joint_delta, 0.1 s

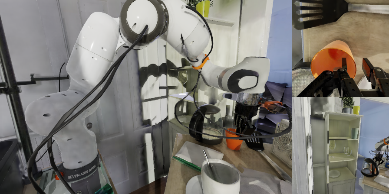R joints -36 31 14 -98 0 131 -154, 633 -261 87, 8 10 -99, -75 -65 -13, 29. Camera 5 -453 391, 52 83 -19, 84 -54 -6

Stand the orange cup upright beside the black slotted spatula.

R492449505523511416498540
